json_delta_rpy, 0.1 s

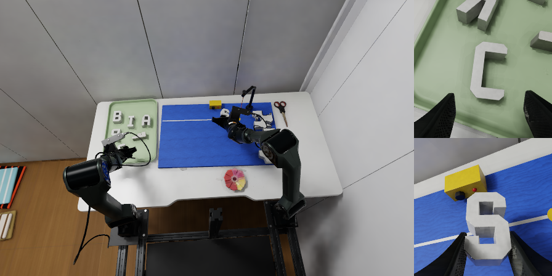R 458 -116 88, 78 12 -61, -12 -94 -33, 37. L 305 386 68, 57 17 -81, 38 -92 7, 59. Camera -169 14 1057, 47 -3 -88, -6 -100 0

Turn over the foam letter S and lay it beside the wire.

{"right": {"position": {"x": 0.5, "y": -3.3, "z": -2.5}, "rotation": {"roll": -2.1, "pitch": -0.4, "yaw": 0.5}, "grip": 0.17}, "left": {"position": {"x": 0.7, "y": -0.1, "z": -0.4}, "rotation": {"roll": 1.0, "pitch": -0.6, "yaw": -1.3}, "grip": 0.60}}
